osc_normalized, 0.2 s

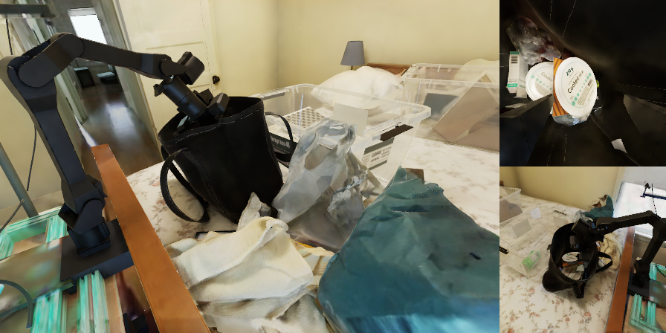R 387 74 233, 56 -20 -81, 47 -72 50, 86. Camera 112 -554 509, 44 74 -51, 84 -54 -6

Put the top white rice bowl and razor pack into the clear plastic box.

[-0.003, 0.014, -0.072, -0.039, 0.045, 0.029, -1.00]
